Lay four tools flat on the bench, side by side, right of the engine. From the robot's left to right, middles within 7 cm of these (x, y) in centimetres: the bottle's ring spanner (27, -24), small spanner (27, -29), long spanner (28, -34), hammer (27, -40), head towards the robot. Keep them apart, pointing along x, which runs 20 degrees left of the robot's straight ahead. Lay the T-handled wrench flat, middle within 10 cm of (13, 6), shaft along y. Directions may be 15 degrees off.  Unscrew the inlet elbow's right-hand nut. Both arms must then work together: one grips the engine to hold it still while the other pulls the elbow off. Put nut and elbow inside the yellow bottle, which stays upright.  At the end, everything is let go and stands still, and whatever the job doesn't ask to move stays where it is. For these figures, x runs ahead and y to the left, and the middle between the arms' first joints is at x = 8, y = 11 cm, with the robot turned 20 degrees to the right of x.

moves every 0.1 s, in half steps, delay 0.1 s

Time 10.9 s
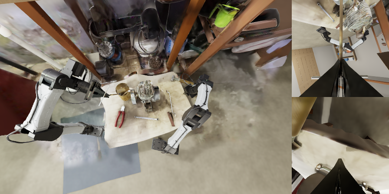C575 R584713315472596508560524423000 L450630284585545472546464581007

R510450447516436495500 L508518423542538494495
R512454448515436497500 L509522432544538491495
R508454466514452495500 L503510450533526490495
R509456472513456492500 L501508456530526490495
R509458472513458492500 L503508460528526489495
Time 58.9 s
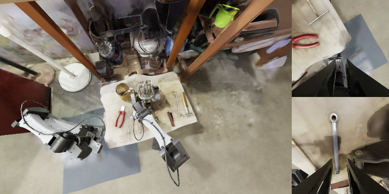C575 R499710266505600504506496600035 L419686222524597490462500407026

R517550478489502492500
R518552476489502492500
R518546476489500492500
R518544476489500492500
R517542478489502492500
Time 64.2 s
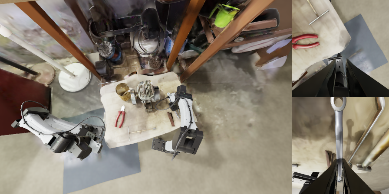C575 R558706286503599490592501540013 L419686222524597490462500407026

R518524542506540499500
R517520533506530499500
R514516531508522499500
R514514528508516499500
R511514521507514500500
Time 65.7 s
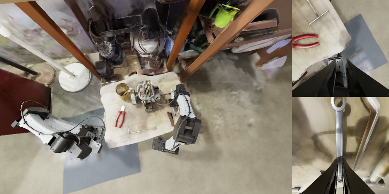C575 R560717293502600493598499518013 L419686222524597490462500407026

R507506498
R504504498
hold
hold
hold
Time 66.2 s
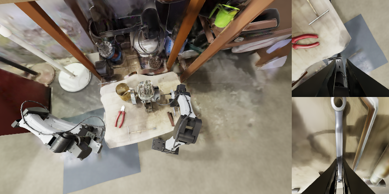C575 R561718292502600492599499516013 L419686222524597490462500407026

R500500500500500500514
R500498500500500500512
R498468499502500501507
R496438499503502500500
R477400500514510501500
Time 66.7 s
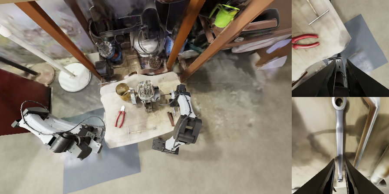C575 R560718291501599490599501516025 L419686222524597490462500407026

R461362518536520499500
R438346518550526500500
R414356507550528503500
R396382481547528508500
R390402466543530510500
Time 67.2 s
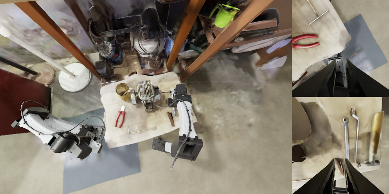C575 R551695290501599510600499504025 L419686222524597490462500407026

R391412462545526514509
R394414464549526515509
R408428465545522514506
R423438469540518513500
R448452476533518510500
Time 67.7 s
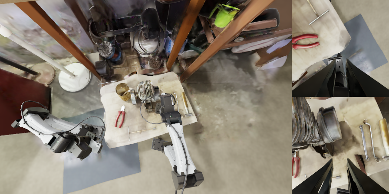C575 R527679284493591540600509497033 L419686222524597490462500407026

R450454480534514511500
R445452483539512512500
R458458486533510510500
R457456490534510511500
R451456495538508513500
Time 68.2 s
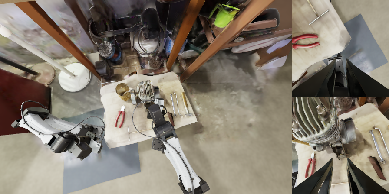C575 R513672280485580559598520498033 L419686222524597490462500407026

R462462494531506509500
R464462498532508511500
R454458505536508512500
R460464503532506511500
R459468504530508510500
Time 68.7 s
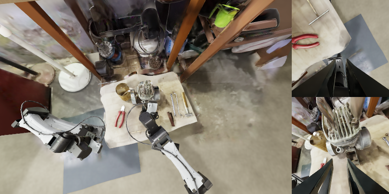C575 R499666281476563574595530506033 L419686222524597490462500407026

R452470511534508511500
R454474510531506509500
R456496514528510506500
R450500522531512506500
R449506524528510503500
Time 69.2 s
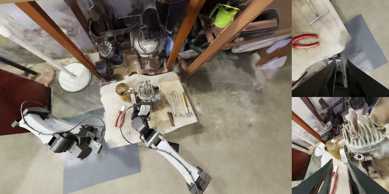C575 R485661284468541585591540514033 L419686222524597490462500407026

R461524535524512498500
R471530541521514496500
R478538539517512491500
R483534529514510491500
R493518515510508490500
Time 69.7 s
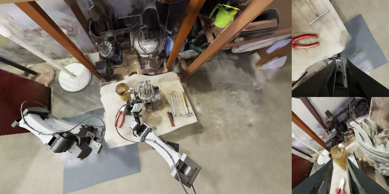C575 R474666293470526592589543517033 L419686222524597490462500407026

R501514516507506490500
R502510517506506492500
R501514518505506494500
R502512517503506492500
R505506516504504495500
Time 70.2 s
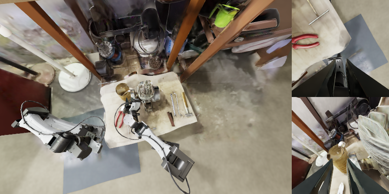C575 R472670296472524593590541517033 L419686222524597490462500407026

R502500517505504496500
R501500516505504496500
R498504516504502495500
R500498513
R500490510
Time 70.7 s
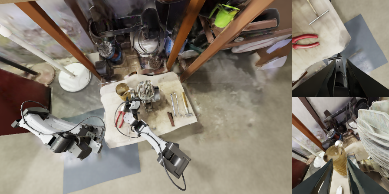C575 R472673299474524594590540516033 L419686222524597490462500407026

R496484505
R496484505
R496484505
R498484503
R498484503
R496484505
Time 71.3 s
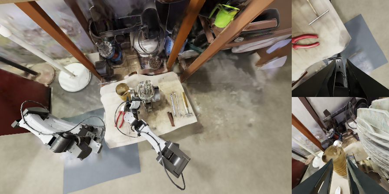C575 R472674299474524594591538516033 L419686222524597490462500407026

R496486502
R496486502
R498488503
R499492502
R500494500
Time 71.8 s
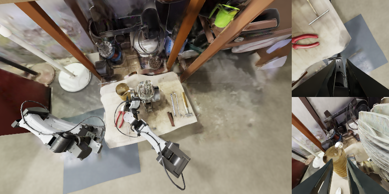C575 R472672300474523594591538516033 L419686222524597490462500407026

hold
hold
R495504516500500497500
R493508530501500496500
R491514536499498492500
R493518525496496492500
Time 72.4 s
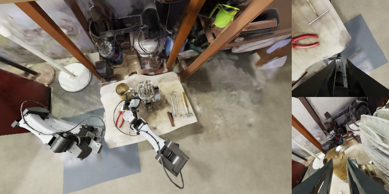C575 R471671303475521594591538515033 L419686222524597490462500407026

R491514521496496495500
R491514518
R491520518498496496500
R492520517
R492516514
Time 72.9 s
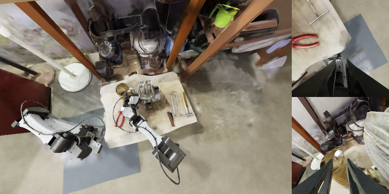C575 R470673307475522594592536516033 L419686222524597490462500407026

R492512514
R492510517
R495510514
R495510506
R495510504
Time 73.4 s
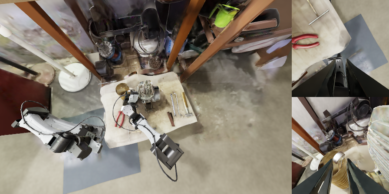C575 R470673310475522594592536516034 L419686222524597490462500407026

R496510502
R496510502
R496510502497498498466
R499508502498498499466
R499504502498500499488
R498502499499500502493
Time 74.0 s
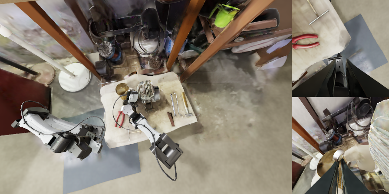C575 R469674310474523594592535517008 L419686222524597490462500407026

R498500499499500502493
R498500499499500502493
hold
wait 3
R492486501498500493493
R482472504497500485493
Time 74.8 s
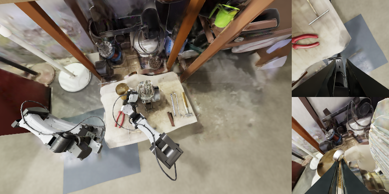C575 R469674310474524594592535516008 L419686222524597490462500407026

R481460505497500480493
R476452502500500477493
R492424497505500484493
R511400496509502492493
R530370490510504497493
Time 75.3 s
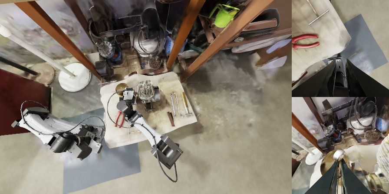C575 R465671311476534591596523516008 L419686222524597490462500407026

R540334490512504504493
R532358494516504509493
R535358494516504509493
R540372490509502502493
R555370471502500501493
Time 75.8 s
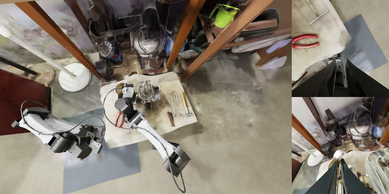C575 R469650310477534591596522515008 L419686222524597490462500407026

R564360453501500508493
R569394439496500512493
R571436433489500512493
R571474433481500508493
R546480460490502510493
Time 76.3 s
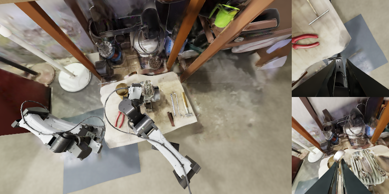C575 R482635300479544587597521513008 L419686222524597490462500407026

R545484467490504513493
R558496464486506509493
R573504457480510507493
R576504460478512509493
R572508465476514509493
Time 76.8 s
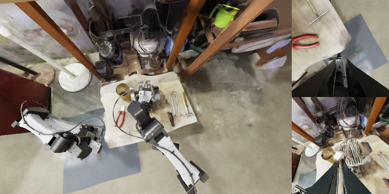C575 R494640293483558580597522504008 L419686222524597490462500407026

R561506473480512510493
R558510476480514510493
R563518477476514509493
R549510482482512507493
R545512487480512507493
